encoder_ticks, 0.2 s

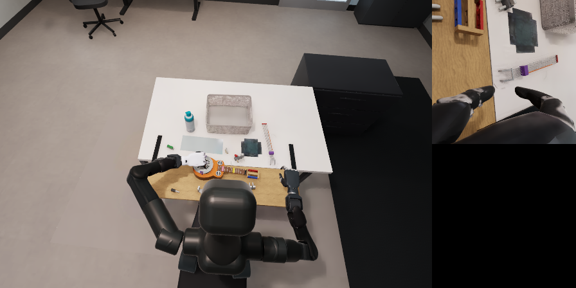R joints -6 -45 -1 -31 -47 23 22, 429 -324 176, 62 33 -72, 77 -7 63, 22, tips -16 95 167, -16 143 177, -33 104 137, -39 104 115, -53 104 115. L joints -78 51 -108 11 49 -6 42, 478 138 119, 25 -20 -95, -11 -98 18, 22, tips 42 109 147, 41 160 145, 50 116 106, 63 116 91, 86 113 82. Camera -88 29 1286, 52 3 -86, 8 -100 2
1984,1541,2039,1697,1518,2308,2294,22,-16,95,167,-16,143,177,-33,104,137,-39,104,115,-53,104,115,1156,2623,820,2172,2600,1981,2529,22,42,109,147,41,160,145,50,116,106,63,116,91,86,113,82

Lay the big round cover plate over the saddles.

1984,1541,2039,1697,1518,2308,2294,27,-16,96,167,-16,143,177,-33,104,137,-39,104,115,-53,104,115,1165,2615,819,2183,2603,1985,2536,5,42,109,147,41,160,145,50,116,106,63,116,91,86,113,82
